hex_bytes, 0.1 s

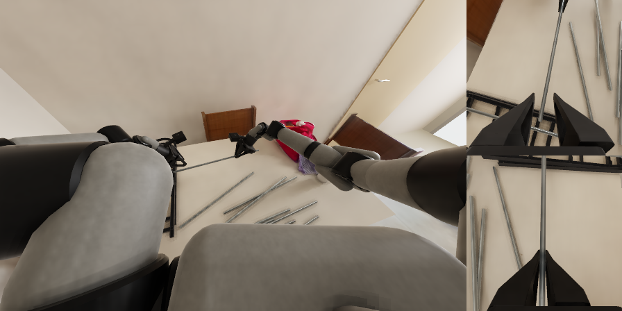R 26 488 466, -56 80 -22, -35 1 94, 9. L -215 437 377, 50 82 27, 53 -4 -85, 33. Base. Camera 599, 1 72 69, 100 -2 0

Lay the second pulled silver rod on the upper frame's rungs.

7F08057F87FE80080CFFF84E8078027AD7D68C5908800800800
